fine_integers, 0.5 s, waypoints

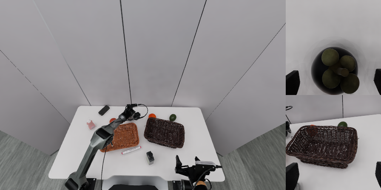R 116 -289 282, 89 3 -46, -2 -100 -9, 100. L 506 59 49, 35 6 -93, 16 -99 -1, 100. Camera -64 -50 1000, 66 0 -75, 1 -100 1
11606,-28857,28155,-26255,1006,-15881,9980,50592,5902,4852,-30451,-2384,-5604,9980

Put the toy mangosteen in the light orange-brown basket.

11607,-28858,28157,-26256,1005,-15882,9980,51356,6089,2902,-30451,-2516,-5688,9980
